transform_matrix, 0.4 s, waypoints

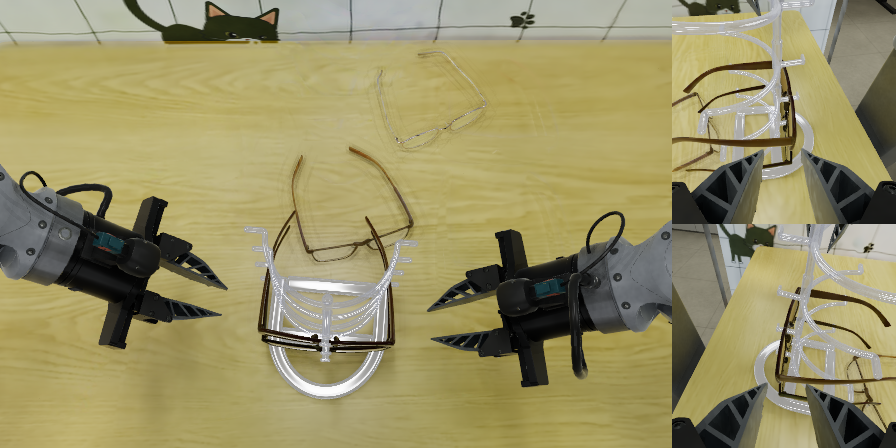R 228 -113 174, -5 79 -62, 99 10 5, 26. L 251 114 173, -14 -74 -66, -98 18 1, 25. Camera 99 -10 849, 32 0 -95, 0 -100 0
right matrix: -0.095 0.994 -0.047 0.228 0.611 0.095 0.786 -0.113 0.786 0.046 -0.617 0.174; gripper: 0.026
left matrix: -0.109 -0.984 -0.142 0.251 -0.650 0.179 -0.739 0.114 0.752 0.012 -0.659 0.173; gripper: 0.025

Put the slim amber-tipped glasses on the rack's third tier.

right matrix: -0.133 0.940 -0.316 0.363 0.629 0.326 0.706 -0.120 0.766 -0.105 -0.634 0.086
left matrix: 0.095 -0.986 0.135 0.386 -0.590 -0.165 -0.791 0.134 0.802 -0.004 -0.597 0.115; gripper: 0.026
